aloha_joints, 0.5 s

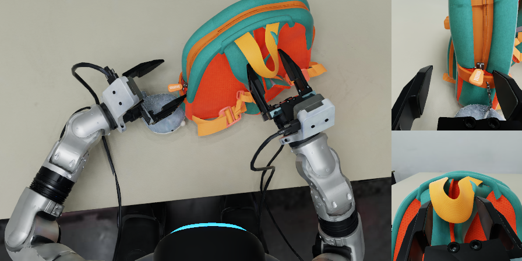R joints -20 -32 -6 -40 43 38 -2, 335 -95 225, 88 45 14, 46 -89 -1, 48. L joints -33 46 -30 2 -46 3 -31, 341 58 103, 55 -82 -16, -83 -56 -2, 70. Camera 115 10 914, 17 0 -99, 1 -100 0
[-0.567, 0.798, -0.531, 0.041, -0.808, 0.045, -0.537, 0.85, -0.347, -0.561, -0.104, -0.696, 0.758, 0.665, -0.030, 0.57]

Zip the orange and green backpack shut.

[-0.530, 0.662, -0.423, 0.205, -0.926, -0.181, -0.769, 1.00, -0.350, -0.566, -0.110, -0.692, 0.754, 0.670, -0.043, 0.07]
